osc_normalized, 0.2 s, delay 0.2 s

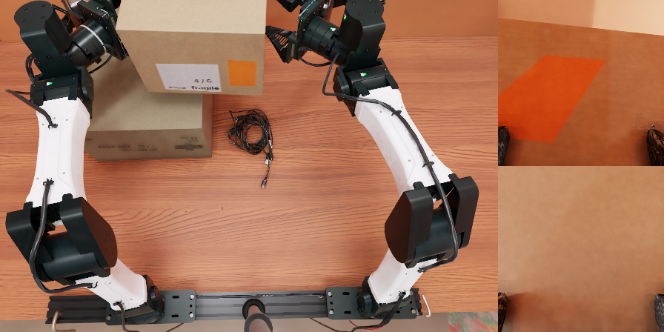R 525 -23 374, 61 79 -7, -10 -1 -99, 92. L 538 234 376, 80 -59 -10, 14 2 99, 92. Camera 26 32 919, 33 -1 -94, -2 -100 1

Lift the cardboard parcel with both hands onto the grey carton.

[0.002, 0.296, -0.036, 0.006, -0.008, 0.069, -1.00, -0.023, 0.259, -0.033, 0.005, -0.013, 0.073, -1.00]
